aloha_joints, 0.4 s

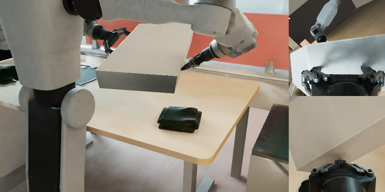R joints -46 4 -8 88 49 16 -71, 386 -336 224, 16 81 -57, 99 -12 10, 0. L joints 33 -44 17 -110 -19 -12 51, 350 -95 298, -11 -96 -25, -75 24 -61, 102. Camera -725 -808 594, 80 47 -38, 50 -86 -1
[0.582, -0.773, 0.302, -1.911, -0.329, -0.201, 0.889, 1.00, -0.804, 0.070, -0.137, 1.540, 0.852, 0.273, -1.234, 0.00]

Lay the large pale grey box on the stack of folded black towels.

[0.615, -0.920, 0.343, -1.784, -0.394, -0.169, 0.895, 1.00, -0.849, -0.050, -0.174, 1.552, 0.942, 0.318, -1.225, 0.00]
